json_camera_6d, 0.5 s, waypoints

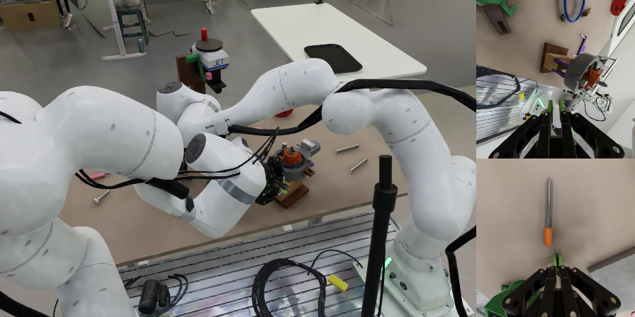R -183 62 1168, 0 75 67, 2 -67 75, 5. L 125 80 950, 63 29 72, 31 -94 10, 18. Camera 834, 0 -75 -66
{"right": {"position": [-0.183, 0.062, 1.168], "rotation": [-1.000, -0.014, 0.017, 0.022, -0.665, 0.746], "gripper": 0.005}, "left": {"position": [0.125, 0.080, 0.950], "rotation": [-0.707, -0.160, 0.689, 0.314, -0.944, 0.103], "gripper": 0.018}}

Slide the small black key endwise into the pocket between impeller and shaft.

{"right": {"position": [-0.067, -0.032, 1.047], "rotation": [-0.940, -0.183, -0.288, -0.138, -0.568, 0.812], "gripper": 0.000}, "left": {"position": [0.125, 0.080, 0.950], "rotation": [-0.708, -0.160, 0.688, 0.314, -0.944, 0.103], "gripper": 0.018}}
